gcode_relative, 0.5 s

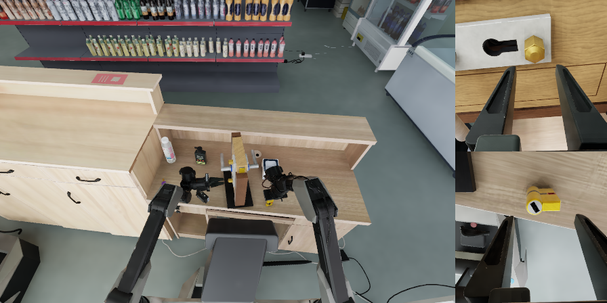R 433 -201 95, 26 4 -96, 16 -99 0, 49. L 501 46 131, 11 -99 -2, 7 2 -100, 32. Camera -59 5 1013, 65 1 -76, 1 -100 0

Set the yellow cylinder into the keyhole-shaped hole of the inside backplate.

T1 G91 G1 X4.8 Y0.7 Z-25.1 A0.1 B-0.4 C-0.2 S49.4
T2 G91 G1 X0.0 Y-0.1 Z-0.4 A0.0 B0.0 C0.0 S32.6
